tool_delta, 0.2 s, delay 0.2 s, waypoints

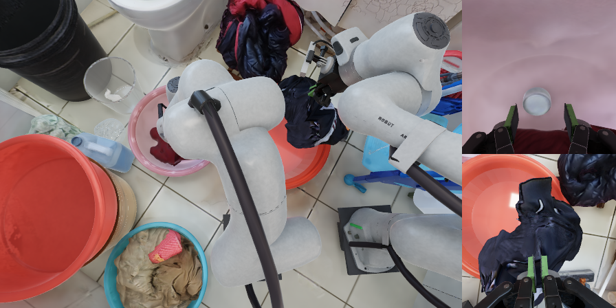R 260 655 338, -20 96 18, 30 -12 95, 10. L -169 1036 354, -4 100 -7, 65 -2 -76, 63. Camera 1069, 2 98 22, 100 -2 0

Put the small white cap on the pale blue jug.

R500500500500500500490 L503494512502503501500
